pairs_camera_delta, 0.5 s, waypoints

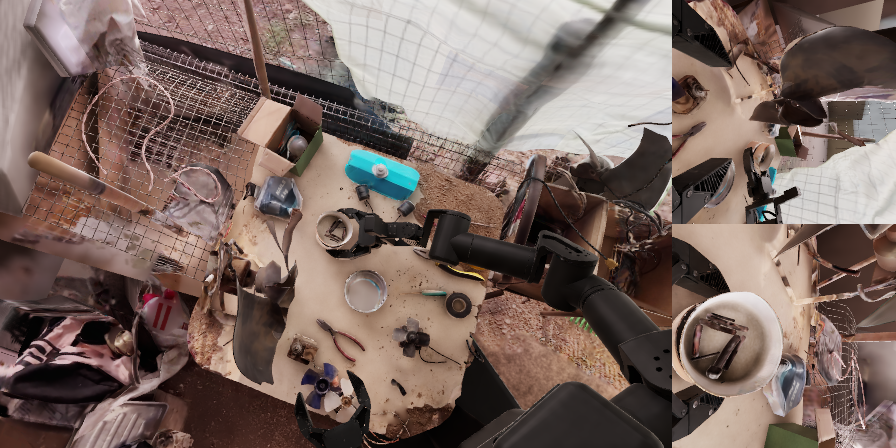R -24 23 1094, -89 2 46, 10 -97 24, 93. L -33 327 844, -38 -80 47, 92 -38 9, 108. Camera 1088, -1 -24 -97

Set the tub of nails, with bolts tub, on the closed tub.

R: position x=-4 y=-12 z=-41 rotation rx=+0.2 ry=-0.8 rz=+0.1 grip=-18
